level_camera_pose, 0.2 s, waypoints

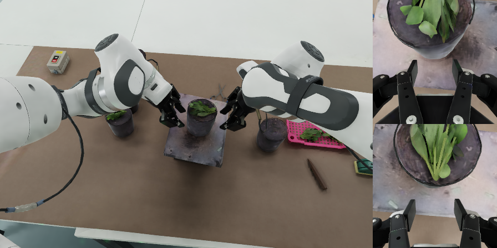R 115 710 481, -48 88 5, 10 -1 100, 56. L -21 713 492, 49 87 -4, -8 0 -100, 55. Camera 864, -1 84 55, 100 1 0
R529677370452588505510499600056 L495678373549587496492500400055

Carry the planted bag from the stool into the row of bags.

R525677370450587504508500600056 L495678373550587496492500400056
